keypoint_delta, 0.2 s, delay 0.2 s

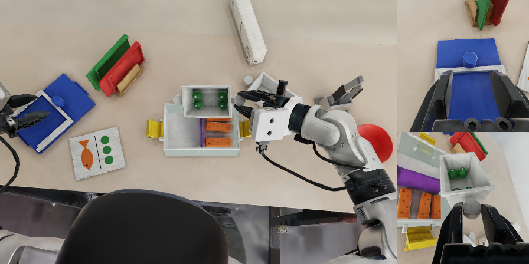R 79 560 237, -75 46 47, 7 -65 75, 20. L -334 629 255, 60 59 55, 68 0 -73, 41. Camera 682, 0 95 30, 100 0 0

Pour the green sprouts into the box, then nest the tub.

R483499468521477553514496513 L500500500503500497496500504
